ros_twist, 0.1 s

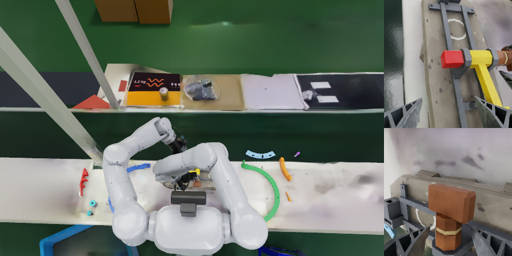R 303 -8 95, 12 -60 -79, 0 80 -60, 37. L 420 50 127, -31 -53 -79, -95 13 28, 50. Camera -124 -32 1317, 53 4 -85, 3 -100 -2

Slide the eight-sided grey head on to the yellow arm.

right_twist: {linear: {x: -0.003, y: 0.007, z: 0.009}, angular: {x: 0.14, y: 0.05, z: 0.00}}
right_gripper: {position: 0.038}
left_twist: {linear: {x: -0.020, y: 0.056, z: -0.003}, angular: {x: 0.12, y: 0.05, z: 0.18}}
left_gripper: {position: 0.052}
